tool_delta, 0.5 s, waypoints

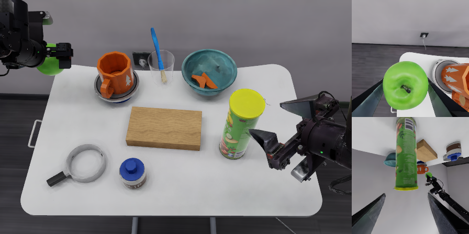R 173 488 299, -55 51 66, -77 0 -64, 87. L -334 576 537, 1 82 57, 100 -1 0, 80. Camera 708, -1 85 53, 100 1 0

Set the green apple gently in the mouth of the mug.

R499500500501501500501 L528570459492498513480
